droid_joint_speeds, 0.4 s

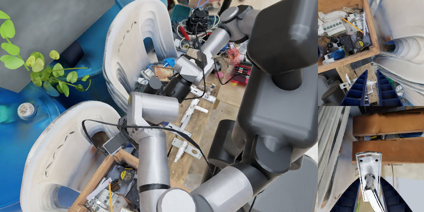R joints -43 -37 63 -104 139 -20 -89, 357 140 242, 31 84 -45, -94 33 -3, 38. L joints -101 78 -81 -122 87 85 -43, 386 238 381, 29 19 -94, 88 -43 19, 19. Camera 196 433 1295, 14 -36 -92, -94 -35 0

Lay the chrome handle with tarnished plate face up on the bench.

[-0.24, -0.12, 0.34, 0.18, -0.31, -0.78, -0.23, 1.00, 0.00, 0.00, 0.00, 0.00, 0.00, 0.00, 0.00, 0.82]
